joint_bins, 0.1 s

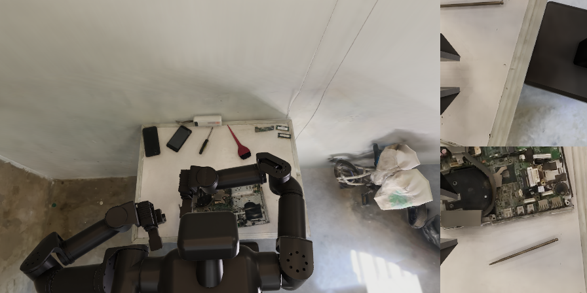R joints -75 -11 98 -105 18 11 84, 302 90 73, 0 0 -100, 9 100 0, 45. L joints 15 77 -18 -144 -39 -17 -80, 192 246 51, 0 0 -100, -28 96 0, 30. Camera 47 -40 1247, 38 0 -92, -4 -100 -1

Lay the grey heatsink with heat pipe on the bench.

130 128 131 130 130 127 125 104 128 128 128 128 128 128 128 71
